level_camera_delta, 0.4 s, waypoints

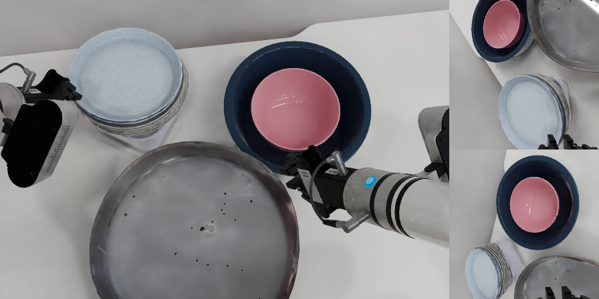R 88 690 202, -44 81 38, 42 56 -71, 14. L -214 706 314, 27 85 45, -48 52 -71, 14. Camera 939, 0 95 33, 100 0 0

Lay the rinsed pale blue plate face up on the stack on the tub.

done
